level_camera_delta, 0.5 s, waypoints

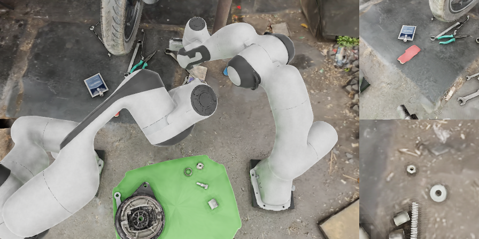R 64 1126 904, -8 96 26, 100 9 -2, 17. L -31 754 392, -33 86 39, 77 0 64, 16. Camera 1187, 2 91 42, 100 -2 0

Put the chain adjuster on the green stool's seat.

R495506513499501500501 L542515358513508509484
